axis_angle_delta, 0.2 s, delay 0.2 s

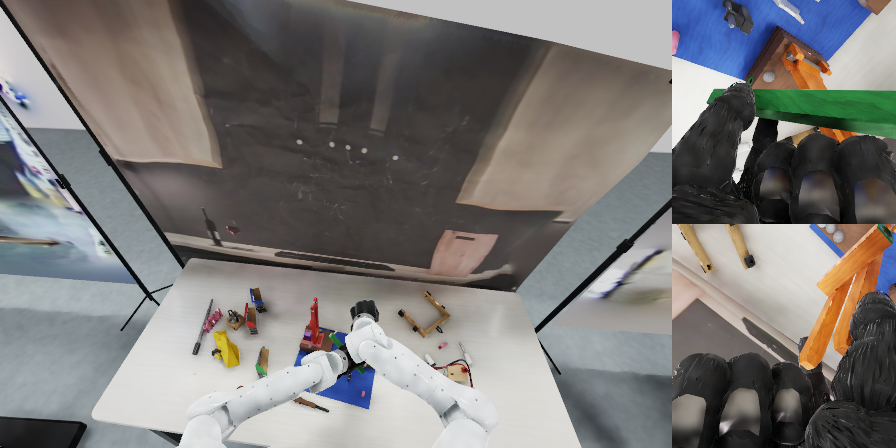R 479 -120 254, 3 9 -100, -98 19 -2, 41, tips -11 -113 187, -13 -171 185, -4 -125 121, 9 -127 110, 20 -126 101. L 384 -100 151, -13 -24 -96, 85 -53 2, 13, tips 7 127 182, 1 160 181, 1 125 124, 13 124 111, 23 124 101. Camera -57 -39 1274, 71 3 -71, 5 -100 1

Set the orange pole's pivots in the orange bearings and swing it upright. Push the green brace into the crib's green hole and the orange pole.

right rotation: -0.83 -0.21 0.51 0.1; gripper: 0.0; thumb: -0.1 0.0 0.0; index: 0.0 0.0 0.0; little: 0.0 0.0 0.0
left position: -0.8 -2.5 -0.3; rotation: 0.80 -0.27 0.53 16.4; gripper: 0.0; thumb: 0.0 0.0 0.0; index: 0.0 0.0 0.0; little: 0.0 0.0 0.0
